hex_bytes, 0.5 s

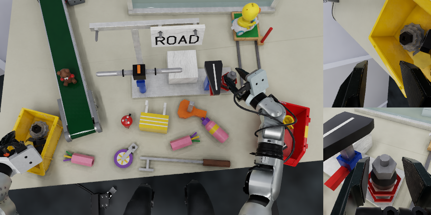R 210 728 317, -53 25 81, 84 1 54, 40. L -382 697 118, -8 60 79, 25 78 -57, 36. Camera 821, 0 96 28, 100 0 0

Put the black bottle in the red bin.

80B7FC7FB80980E7ECCAE8008008008008008008CD
